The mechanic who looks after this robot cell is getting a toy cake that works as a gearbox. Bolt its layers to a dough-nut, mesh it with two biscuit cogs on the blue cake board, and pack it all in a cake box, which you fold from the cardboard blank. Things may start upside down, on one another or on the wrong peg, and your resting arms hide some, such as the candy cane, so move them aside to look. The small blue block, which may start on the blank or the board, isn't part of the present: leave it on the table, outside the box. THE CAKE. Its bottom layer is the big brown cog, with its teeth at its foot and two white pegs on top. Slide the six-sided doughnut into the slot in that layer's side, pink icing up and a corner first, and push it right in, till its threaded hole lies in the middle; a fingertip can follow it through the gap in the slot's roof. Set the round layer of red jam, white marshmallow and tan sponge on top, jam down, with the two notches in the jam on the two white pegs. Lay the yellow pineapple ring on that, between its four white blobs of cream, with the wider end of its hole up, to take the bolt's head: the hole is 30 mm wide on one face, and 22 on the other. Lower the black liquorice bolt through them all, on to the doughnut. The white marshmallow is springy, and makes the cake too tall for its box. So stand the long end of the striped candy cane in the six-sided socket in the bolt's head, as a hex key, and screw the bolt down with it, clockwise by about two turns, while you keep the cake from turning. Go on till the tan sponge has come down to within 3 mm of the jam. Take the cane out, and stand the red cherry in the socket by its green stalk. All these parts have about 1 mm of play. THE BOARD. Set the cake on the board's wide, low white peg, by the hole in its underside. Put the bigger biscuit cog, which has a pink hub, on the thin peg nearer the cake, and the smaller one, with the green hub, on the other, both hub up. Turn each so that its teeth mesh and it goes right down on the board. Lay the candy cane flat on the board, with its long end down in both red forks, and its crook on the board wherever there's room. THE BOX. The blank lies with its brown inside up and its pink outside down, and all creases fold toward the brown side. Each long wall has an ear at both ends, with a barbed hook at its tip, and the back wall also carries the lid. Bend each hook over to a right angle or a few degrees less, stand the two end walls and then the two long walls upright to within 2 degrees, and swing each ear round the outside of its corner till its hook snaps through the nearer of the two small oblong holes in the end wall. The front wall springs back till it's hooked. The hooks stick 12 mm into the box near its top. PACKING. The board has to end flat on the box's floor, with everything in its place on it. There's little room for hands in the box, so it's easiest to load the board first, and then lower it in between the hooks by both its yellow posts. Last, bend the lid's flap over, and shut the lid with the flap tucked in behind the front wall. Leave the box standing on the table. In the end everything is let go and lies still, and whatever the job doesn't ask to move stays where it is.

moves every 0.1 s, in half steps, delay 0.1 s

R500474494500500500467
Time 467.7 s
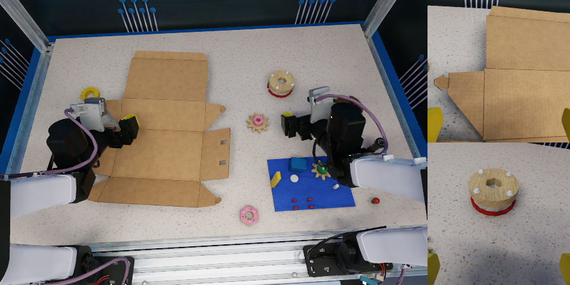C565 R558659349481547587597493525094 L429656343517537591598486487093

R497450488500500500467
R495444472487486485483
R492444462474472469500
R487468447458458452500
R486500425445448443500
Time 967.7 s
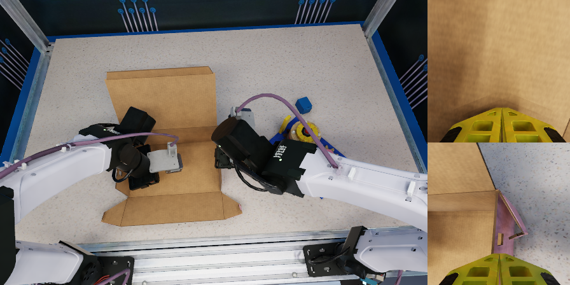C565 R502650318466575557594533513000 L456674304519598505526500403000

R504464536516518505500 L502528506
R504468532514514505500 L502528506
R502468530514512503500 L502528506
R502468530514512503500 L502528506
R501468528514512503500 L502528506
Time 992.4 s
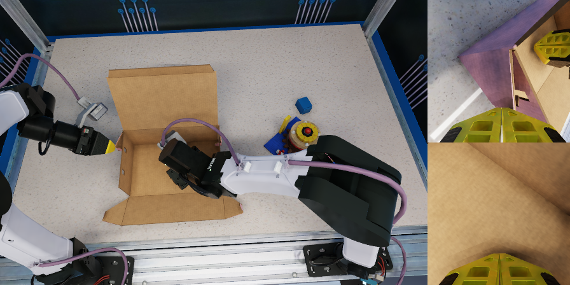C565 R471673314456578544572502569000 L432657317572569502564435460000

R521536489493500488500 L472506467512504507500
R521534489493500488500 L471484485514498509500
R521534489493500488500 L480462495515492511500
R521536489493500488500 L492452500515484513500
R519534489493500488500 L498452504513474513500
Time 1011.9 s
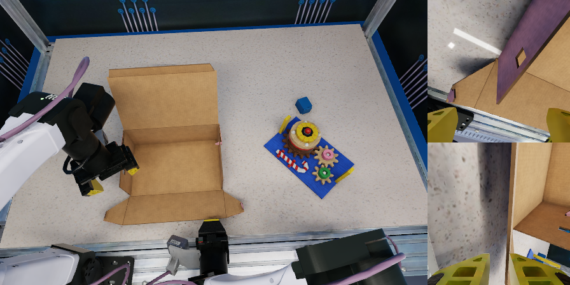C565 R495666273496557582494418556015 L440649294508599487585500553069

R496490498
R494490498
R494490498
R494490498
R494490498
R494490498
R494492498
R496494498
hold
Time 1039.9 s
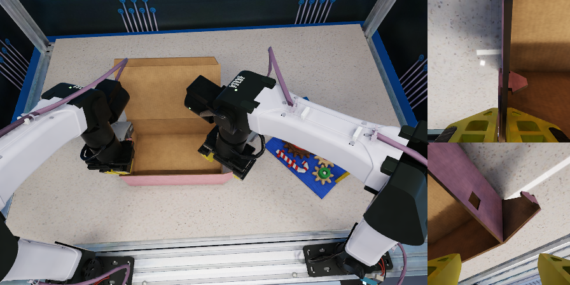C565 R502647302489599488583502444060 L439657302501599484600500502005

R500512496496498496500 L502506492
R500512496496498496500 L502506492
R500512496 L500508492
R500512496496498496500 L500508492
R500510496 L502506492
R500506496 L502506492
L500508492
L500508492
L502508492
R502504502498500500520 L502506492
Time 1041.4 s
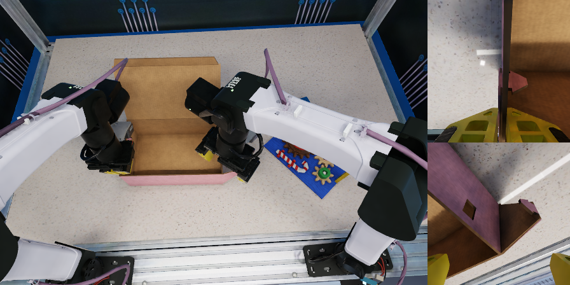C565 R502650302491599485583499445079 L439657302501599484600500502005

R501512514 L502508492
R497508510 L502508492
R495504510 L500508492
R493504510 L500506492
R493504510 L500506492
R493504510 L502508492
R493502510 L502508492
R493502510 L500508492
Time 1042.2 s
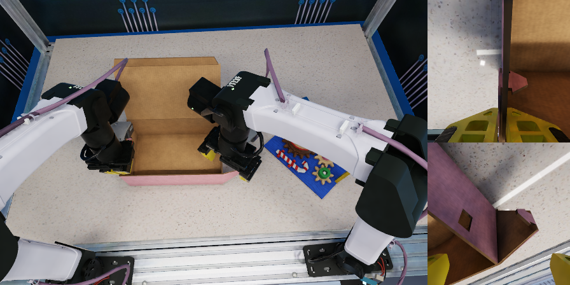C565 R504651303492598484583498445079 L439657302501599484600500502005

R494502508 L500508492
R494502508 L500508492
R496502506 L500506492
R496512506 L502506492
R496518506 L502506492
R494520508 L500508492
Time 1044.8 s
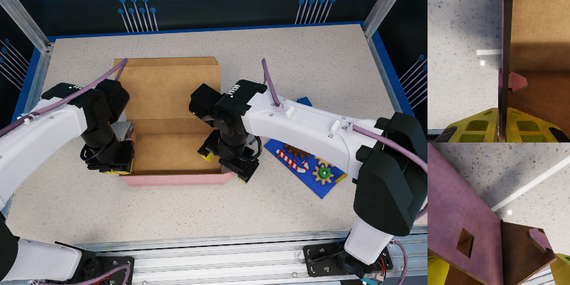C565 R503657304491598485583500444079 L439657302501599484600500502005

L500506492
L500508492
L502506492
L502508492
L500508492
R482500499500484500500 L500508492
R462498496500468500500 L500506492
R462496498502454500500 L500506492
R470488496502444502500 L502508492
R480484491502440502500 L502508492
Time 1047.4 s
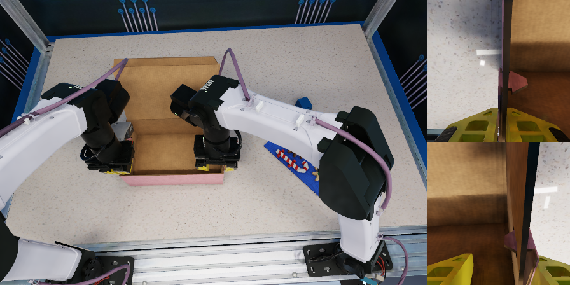C565 R498658304501598481600499497037 L439657302501599484600500503005

R512486503504490504468 L502506492
R500484504505492510491 L502506492
R496486506506498510495 L502508492
R494486504506500508495 L500506492
R494486502506500508495 L500506492
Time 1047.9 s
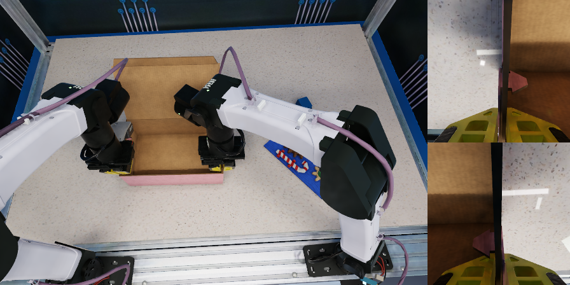C565 R501658304504598480600497503006 L439657302501599484600500503005

R494486502506500508495 L500506492
R494486502506500508495 L502508492
R494486502506500508495 L502506492
R494486502506500508495 L500506492
R494486502506500508495 L500506492
R494486504504500506495 L500508492
R496486504504502504495 L500506492
R496486504 L502506492
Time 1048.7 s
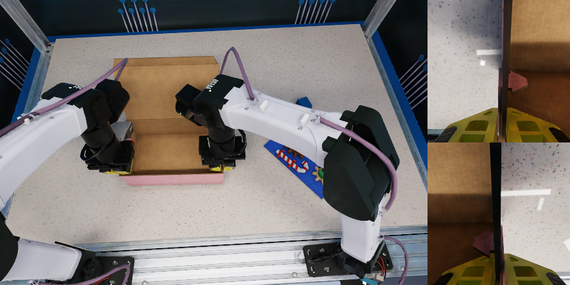C565 R501658304502598480600498503005 L439657302501599484600500503005

R496486504 L502506492
R496486504504500504540 L500506492498502502540
R496486504504500504540 L500506492498502502540
R498464504504500504527 L500482494498502500527
R502444500 L500458496
R502424500 L500436496
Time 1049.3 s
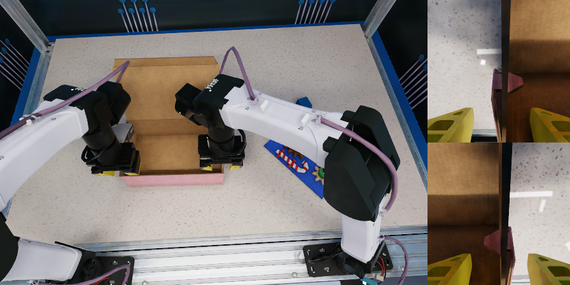C565 R500658305501598482600500503043 L439657301500599484600500502044

R508412496 L500420494
R515430489 L497434488
R521456485496500492500 L495454478
R523474483494502490500 L495468474494500502500
R519480487494502492500 L495472478
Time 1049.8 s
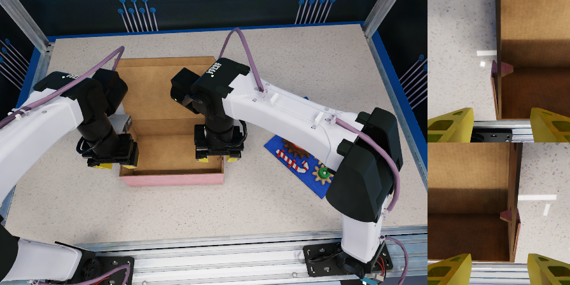C565 R498649307497599485600503503043 L440651303501599485600500502044

R515482489496500494500 L497472484
R514482491498500494500 L497472484
R512482491 L497472484
R514482491498500494500 L497472486
R514482491 L497472486
R514482491 L497472486
R512482491 L497472486
R514482491 L497472486
R512482491 L497476488
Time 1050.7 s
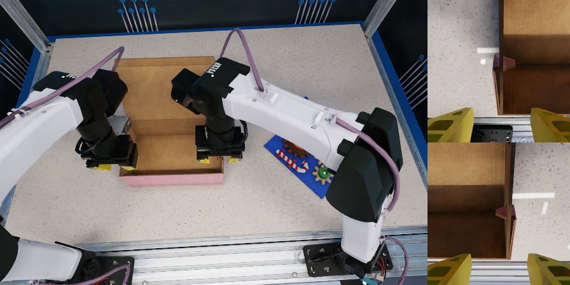C565 R499648306498599483600502503043 L439650302500599483600500503044

R512482491 L499482490
R514482491 L500492494
R512482491 L500496496
R512482491
R512482493
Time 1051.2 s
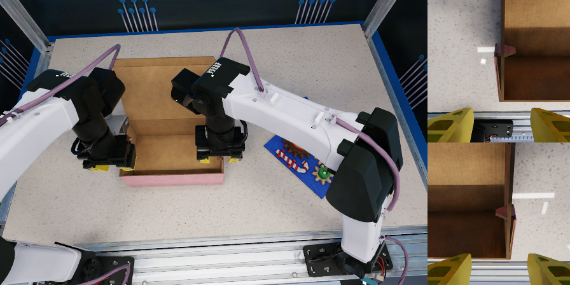C565 R499648306498599483600502503043 L439647301500599483600500503044

R512482493
R512482491
R514484491
R514484491
R514484491
R514484491
R514484491
R512484493
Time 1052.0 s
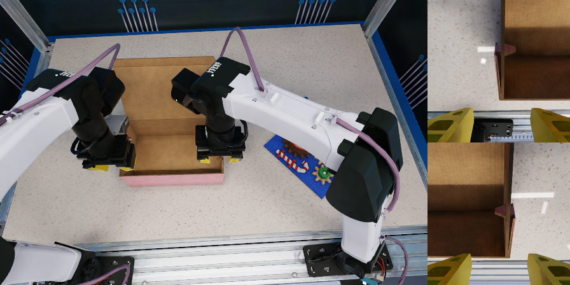C565 R499648306499599483600502503043 L439647301500599483600500503044

R508488496
R506492498
R504496498
R504496500
R502496500
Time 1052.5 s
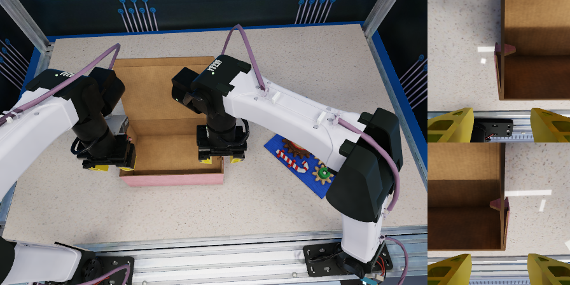C565 R500647305500598482600500503043 L439647301500599483600500503044

R502496500
R552490499506488506500 L456476506514494497500
R602484499511476511500 L412450510528488495500
R642478497517464517500 L375434514540484492500
R647474515523460525500 L360432513544488494500
R639488521525454525500 L361448515542494504500
R635502519523448523500 L359460521543498512500
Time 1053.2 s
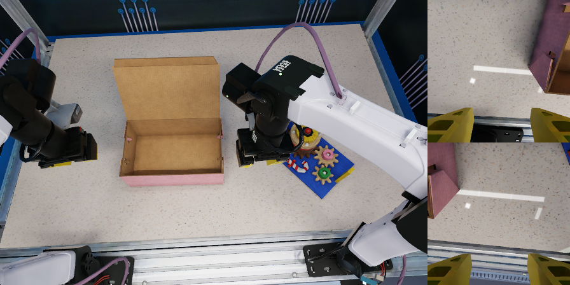C565 R524641302494599487599508515044 L419636302504600505598495519044

R635512517525444513500 L357470531547500520500
R637516515526442509500 L350472544553500525500
R639520513530440502500 L396482547543506520500
R643524513532440498500 L444494545529512513500
R639528513532438496500 L482504541518516505500
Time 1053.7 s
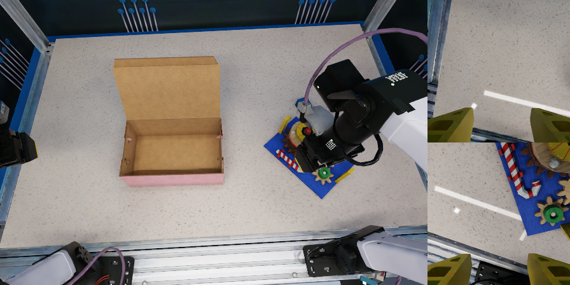C565 R551640302488599497592512537044 L394629300492597525595500531044

R635530515532436494500 L492508536514514503500
R603532517526442495500 L494508532512512501500
R571534518520450495500 L494508530512510501500
R533536520516460497500 L494510530512508499500
R515538519512472499500 L494510530512508499500
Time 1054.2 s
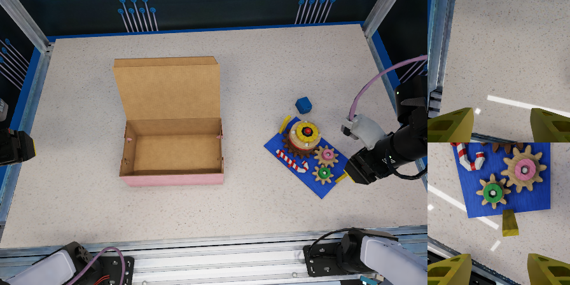C565 R578644301490599508580503560044 L392629302490596528596502527044

R507538520510484501500 L494510530512508499500
R503536520508492502500 L494510530510508501500
R501528520508496502500 L493510528510508501500
R501520520508498504500 L493510528510508501500
R501514518508498504500 L493510528510508501500
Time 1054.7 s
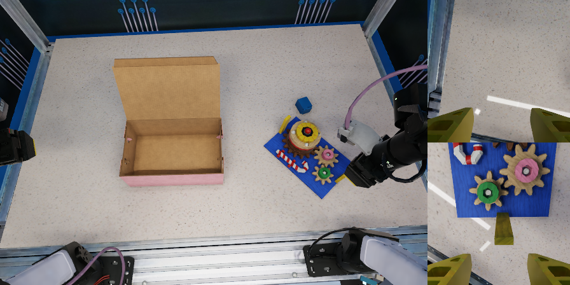C565 R579649301490599509574501567044 L392629302491596528596501527044

R499512516506498504500 L493510528510508501500
R499514514506498504500 L493510528510508501500
R499514514504500504500 L493510528510508501500
R499514512 L493508526510506499500
R499512512 L493504522508504500500
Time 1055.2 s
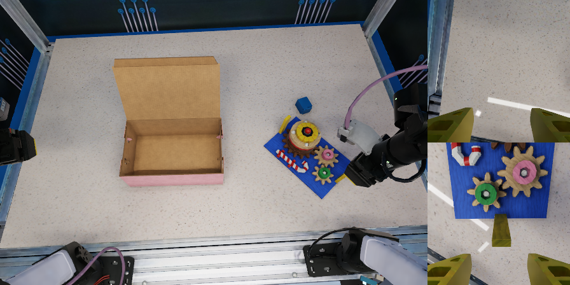C565 R579649302490599510574500568044 L392629303491595529597502526044

R499512512 L495502516506502500500
R499512512 L495504512
R499512514504500504500 L495504510
R499512514506500504500 L495504510
R499512512 L495504510
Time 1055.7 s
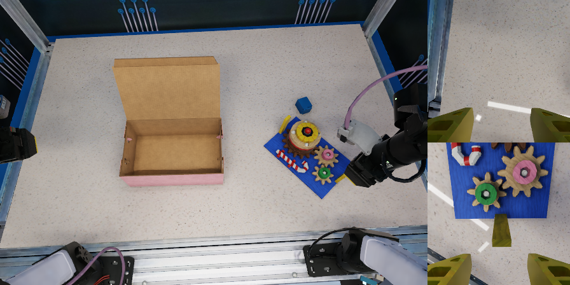C565 R579649302490599510574500568044 L392629304491594532597501524044

R499512510 L495504510
R498510508 L494506508
R496508508 L494504508
R496508508 L496506508
R496508508 L496506506
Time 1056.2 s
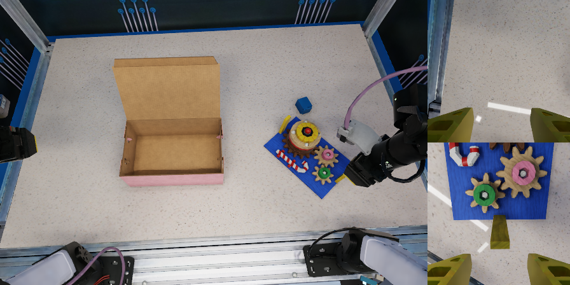C565 R580650302490599510574500568044 L392629305491594532597501524044

R496508508 L496506506
R496508508 L496506506
R496508508 L498506506
R496508508 L496506506
R496506506 L496506504
R498504504 L496506504
L496506506
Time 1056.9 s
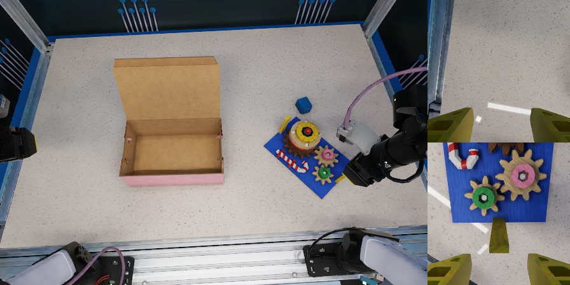C565 R579651303489599512574500568044 L392629305491594533597501524044

L498506506
L498506506
L496506504
R498508500 L496506504
R498512500 L496506504
R500516500 L496506506
R500514502 L496506506
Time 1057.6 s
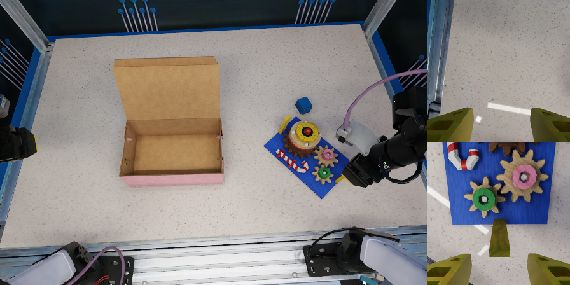C565 R579652302489599512574500568044 L392629305491594533597501524044

R500508504 L496506506
R500502504 L496506506
L496506504
L496506506
L498506504
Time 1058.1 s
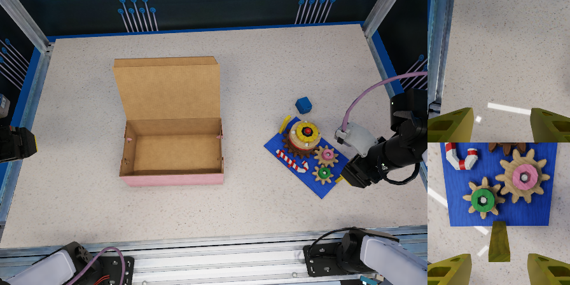C565 R579653303489599512574500568044 L392629305491594533597501524044

L498506504
L498504504
L498504504
L498504502
L498504502
L498504502
L498504504
L498504504
L498504502
L498504502
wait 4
R500510500
R500516500
R500522500
R498520498
R500518498
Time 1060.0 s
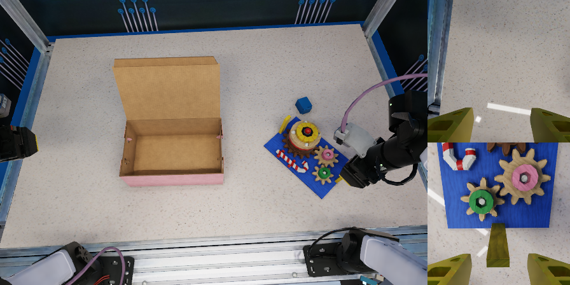C565 R579655303489599512574500568044 L392630306492594533597500523044

R500520498
R498522498
R500524498
R500516498
R498512498
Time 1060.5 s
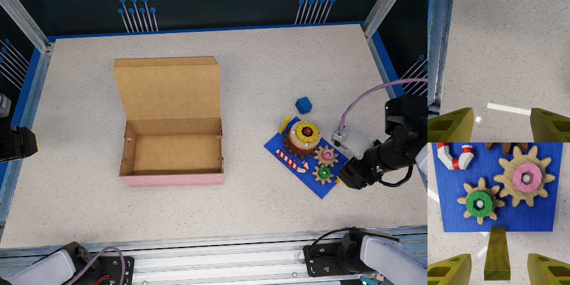C565 R579658303489599512574500568044 L392630306492594533597500523044

R498506498
R498506496
R498506494
R498506494
R498506494
R498506494
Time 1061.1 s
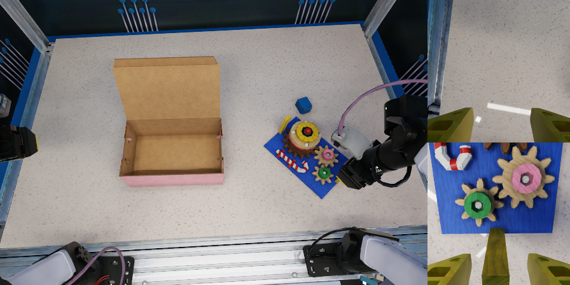C565 R579658303489599513574500568044 L392630306492594533597500523044

R500504498
R500500498
hold
hold
R500500500500500500460
R500500500500500500460
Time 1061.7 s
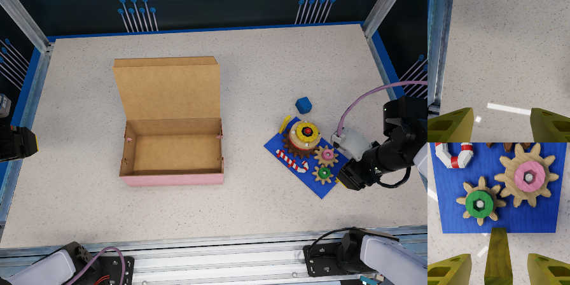C565 R579659303489599512574500568033 L392630306492594533597500523044

R500500500500500500477
R500500500500500500483
R500500500500500500483
R500500500500500500483
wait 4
R500488500
R500478500
R500468502
R500456504
R500432504
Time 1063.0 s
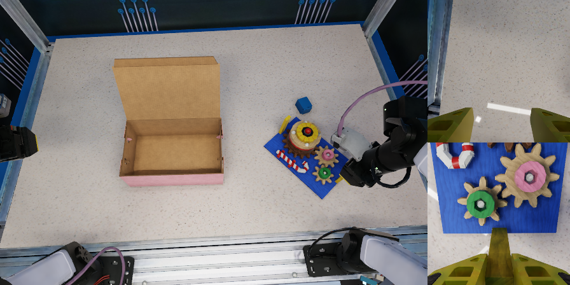C565 R579659302489599511574501568018 L392630306492594533597500523044

R501412510
R501398514508500500490
R499394516510500501490
R496396508508498502490
R496398504506498502490
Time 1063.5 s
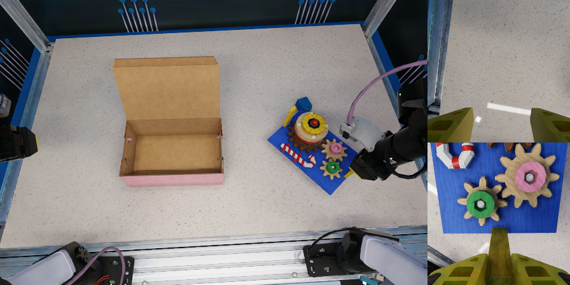C565 R580647302490599510574501567018 L392630306492594533597500523044

R496400500
R496400500
R496426500
R496452500
R496474498
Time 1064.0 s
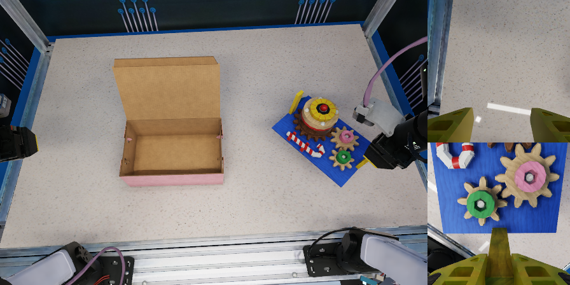C565 R580631303490599510574501567018 L392630306492594533597500523044

R496476500
R496476506508500502490
R499476512510500501490
R499476514510500501490
R499476514512500501490
R499476514512500501490
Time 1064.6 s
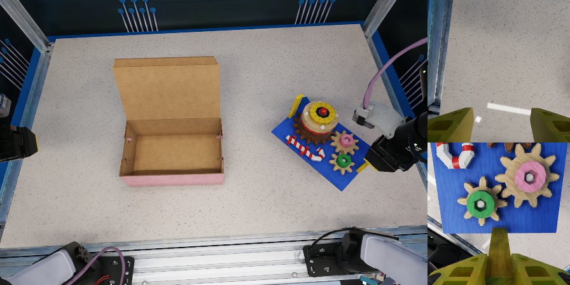C565 R579631301489599507574503567018 L392630306492594533597500523044

R499474514512500501490
R499474514512500501490
R499474514512500501490
R499474516514500501490
R499474516514500501490
R499478514512500501490
R499480512510500501490
R499480510510500501490
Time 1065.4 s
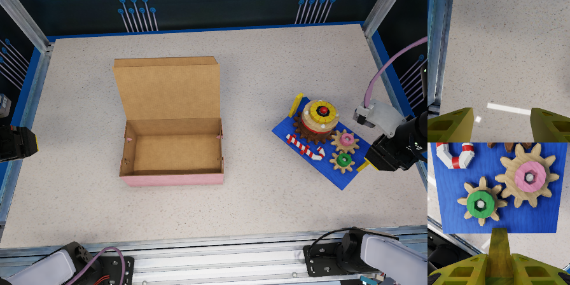C565 R579630301489599508574503567018 L392630306492594533597500523044

R499480510510500501490
R499480510510500501490
R499480510510500501490
R499480510510500501490
R499482510510500501490
R496488506506500502490
R496492502
R496494502
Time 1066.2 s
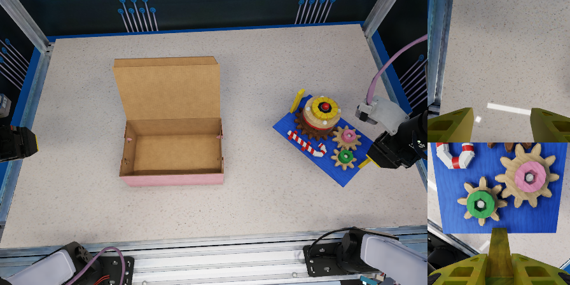C565 R580629303490599510574501567018 L392630306492594533597500523044

R496494502
R483492511506480502490
R469490522508460502490
R455488528508444502490
R448490535508434502490
R446494535506432502490
